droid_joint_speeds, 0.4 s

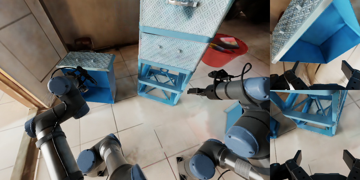R joints -52 -45 -115 -77 81 36, 340 -290 451, 53 20 -82, 3 -98 -22, 87. L joints -49 -52 -123 -50 74 75, 420 424 437, 70 24 -68, -39 -66 -64, 88. Camera -58 47 973, 62 2 -79, 4 -100 0

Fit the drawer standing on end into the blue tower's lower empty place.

[-1.08, 0.13, -0.81, 1.13, 0.93, -0.70, 0.00, 0.50, 0.06, -0.45, 0.85, -0.82, 0.79, 0.00]
